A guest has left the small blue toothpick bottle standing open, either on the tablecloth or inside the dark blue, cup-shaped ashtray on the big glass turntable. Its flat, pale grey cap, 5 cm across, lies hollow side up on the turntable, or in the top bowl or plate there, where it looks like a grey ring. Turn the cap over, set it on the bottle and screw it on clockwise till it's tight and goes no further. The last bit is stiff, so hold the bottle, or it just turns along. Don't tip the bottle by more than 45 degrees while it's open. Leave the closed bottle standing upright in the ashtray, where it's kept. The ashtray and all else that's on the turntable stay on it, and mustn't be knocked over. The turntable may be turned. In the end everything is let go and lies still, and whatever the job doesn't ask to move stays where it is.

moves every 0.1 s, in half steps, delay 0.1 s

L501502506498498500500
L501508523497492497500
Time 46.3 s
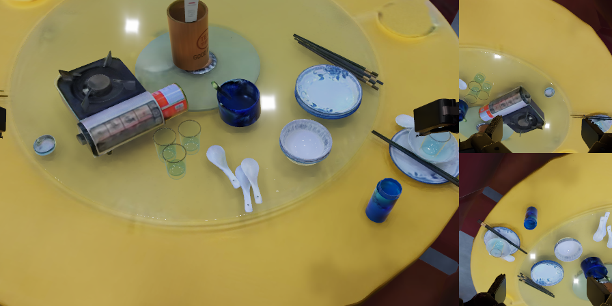C554 R571617348501587549400502498088 L413617345497587549400499495088

L504516548492482492500
L504526575488472487500
L501540598485464484500
L497560618483456484500
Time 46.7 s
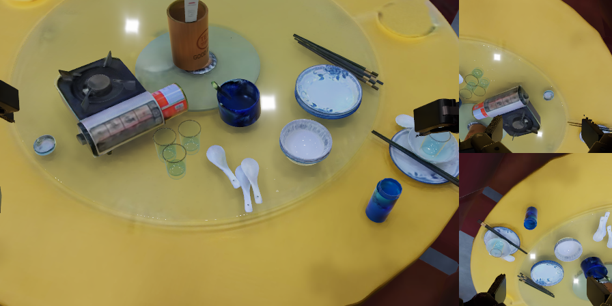C554 R571617348501587549400502498088 L414621354496590543402504482088

L490580631481450484500
L484602640480446481500
L473624643478442481500
L465644642477440483500
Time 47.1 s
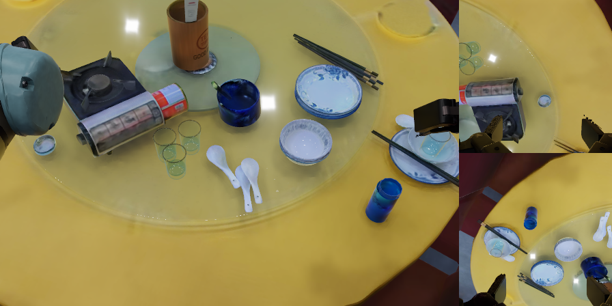C554 R571617348501587549400502498088 L413634374494595532411509456088

L457662632477438485500
L452674618479440485500
L447680601478442487500
L447676583480446489500
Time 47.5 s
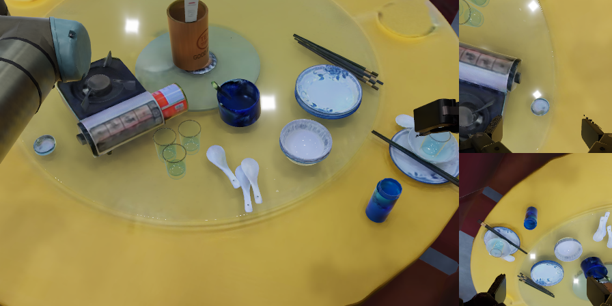C554 R571617348501587549400502498088 L405662398496599515435509424088

L449662563481452492500
L457640546487460493500
L466608532491470494500
L480568518495482497500
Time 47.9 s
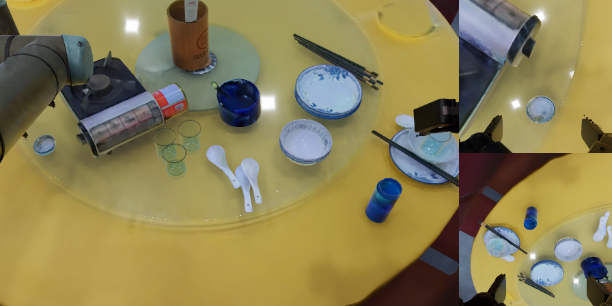C554 R571617348501587549400502498088 L396695411499600502464501407088

L490528510496492499500
L497506503
hold
hold
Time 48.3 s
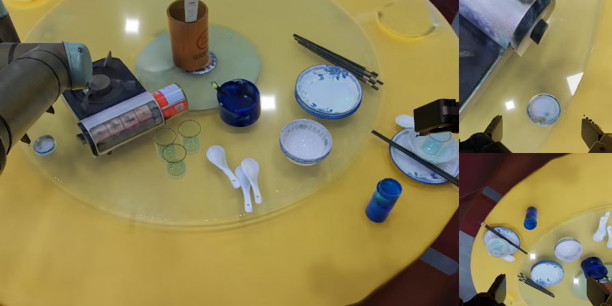C554 R571617348501587549400502498088 L394701413500600500470500405088

hold
R503506507509488496500 L498512500500500500476
R505514513518476492500 L499522496500500500476
R506518518525466487500 L497530493500500500477
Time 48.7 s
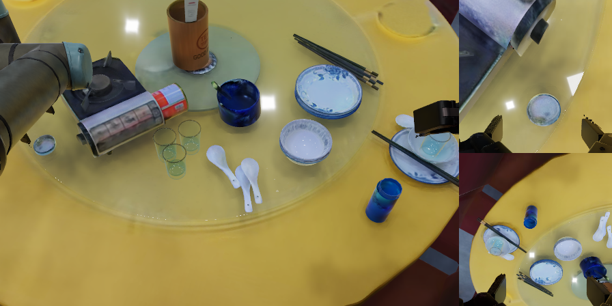C554 R571618348500586552400503494088 L394702413500600500470500405080

R506518518523466487500 L497530493500500500492
R506516518523466487500 L497532495
R506518518523466489500 L498532498
R506516518525466489500 L498532498
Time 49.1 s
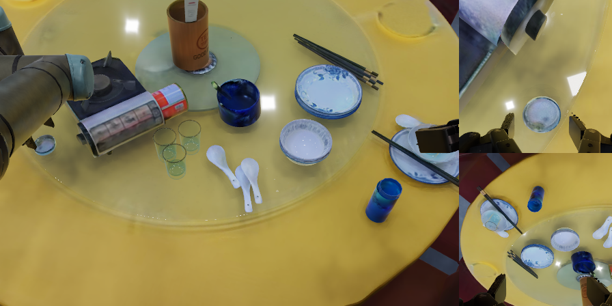C554 R572621352494577563404514474088 L393707412500600500470500405064

R506518518525466487500 L500532500
R506516518525468487500 L500526500
R505518515523466487500 L500520500
R505518515523466489500 L500516498
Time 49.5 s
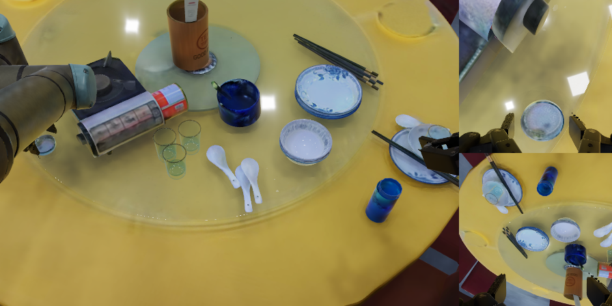C554 R574624355485567573413526458088 L393712412500600500470500405064

R507518516523466489500 L500518498
R506518518525468489500 L500512500500500500460
R506518518525466487500 L500506500500500500460
R506518518525466487500 L500502500500500500460
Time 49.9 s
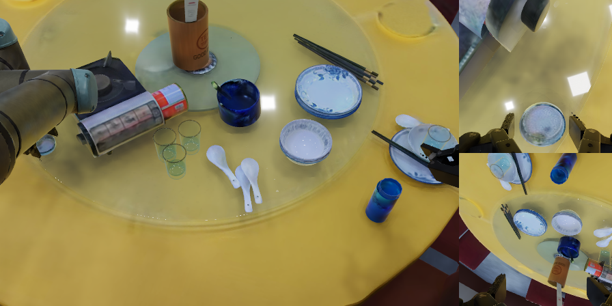C554 R575627358475559577425538446088 L393714412500600500470500405064

R507518516523466489500 L500502500500500500460
R507518516523468489500 L500502500500500500460
R507518516523466489500 L500502500500500500460
R506516518525466487500
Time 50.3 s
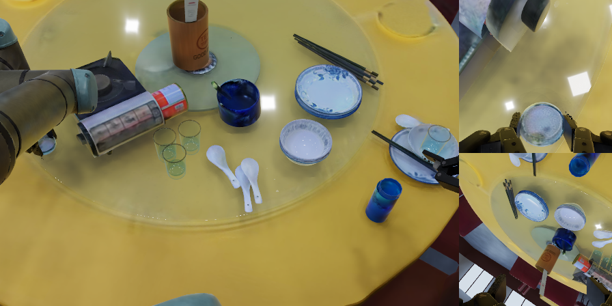C554 R576631361460548578443554438088 L393714412500600500470500405050

R506516518525466487500
R506516518525468487500 L500490500
R507516516523466489500 L500478500
R507516516523466489500 L500466498
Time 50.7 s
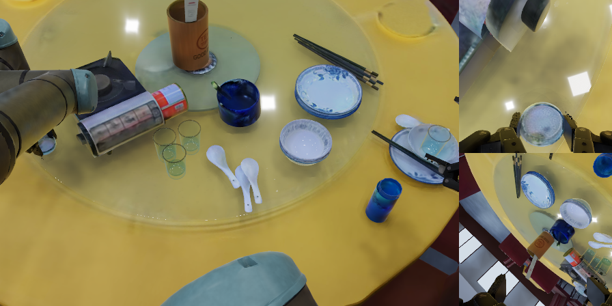C554 R577634364447539575461567437088 L393714412500600500470500405050

R505516515525466487500 L500460502
R505518515525466487500 L500460502
R505518515525466487500 L499460504
R507518516523466487500 L503458503498504491490
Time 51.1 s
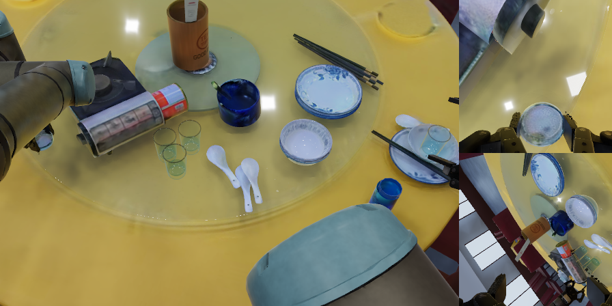C554 R578637367434533568480579442088 L393708411500600499470499405050

R507518514523468487500 L508460502496508483490
R504512509514478493500 L505472503495508485490
R504512509516478493500 L506476501495508485490
R504512511518474492500 L506474501493510484490
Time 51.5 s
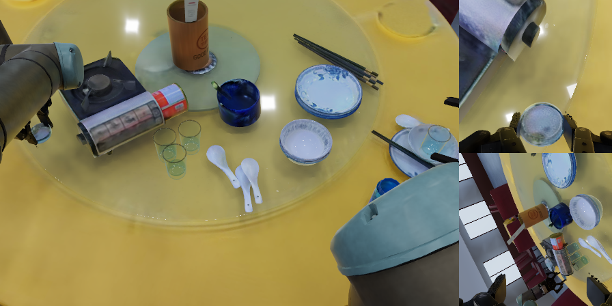C554 R579640369425530559495587450088 L394703411508600496466499406050

R504510511516478491500 L506476501495508485490
R504512509514478491500 L506476501495508487490
R504514511518476492500 L506472499494508482490
R506512510516480493500 L504474501495506487490
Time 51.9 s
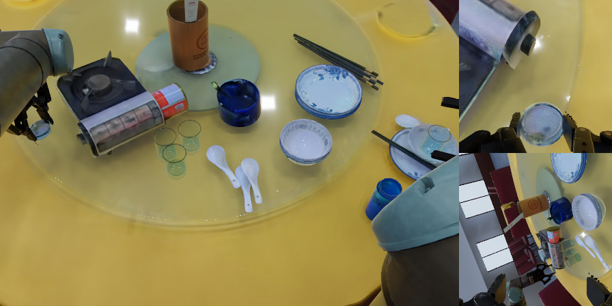C554 R579643371418528551506591460088 L396699411517598492461499408050

R504512509516480493500 L506476499495506485490
R506512510516476491500 L506476499495508485490
R504512511516478491500 L506476501495508485490
R504510509514480493500 L504478501495506487490
